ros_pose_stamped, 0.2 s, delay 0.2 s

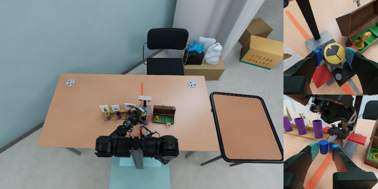R 236 -19 75, 89 45 1, 45 -89 -1, 18. L 337 -26 109, 67 -53 -53, -64 -77 -4, 40. Camera -179 -37 1311, 50 2 -87, 1 -100 -1
right_pose: {position: {x: 0.2359, y: -0.0188, z: 0.0750}, orientation: {x: -0.684, y: -0.162, z: -0.691, w: 0.168}}
right_gripper: {position: 0.0177}
left_pose: {position: {x: 0.3373, y: -0.0264, z: 0.1094}, orientation: {x: 0.818, y: -0.306, z: 0.464, w: 0.149}}
left_gripper: {position: 0.0397}

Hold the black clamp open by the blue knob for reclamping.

right_pose: {position: {x: 0.2432, y: -0.0193, z: 0.0751}, orientation: {x: -0.686, y: -0.163, z: -0.688, w: 0.170}}
right_gripper: {position: 0.0000}
left_pose: {position: {x: 0.3373, y: -0.0255, z: 0.1069}, orientation: {x: 0.821, y: -0.306, z: 0.459, w: 0.147}}
left_gripper: {position: 0.0000}
